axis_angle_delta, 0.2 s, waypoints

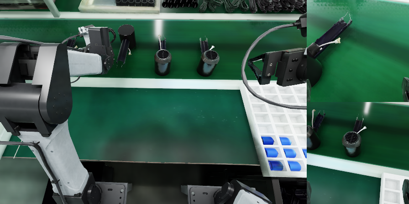R 322 -269 282, 77 17 -61, 21 -98 0, 98. L 533 292 91, 67 58 -46, 58 -80 -15, 97. Camera 55 5 571, 45 3 -89, 3 -100 -1

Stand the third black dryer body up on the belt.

right position: 0.0 0.0 0.0; gripper: 9.8
left position: 2.4 -3.7 3.5; rotation: -0.33 -0.14 -0.93 10.5; gripper: 9.8
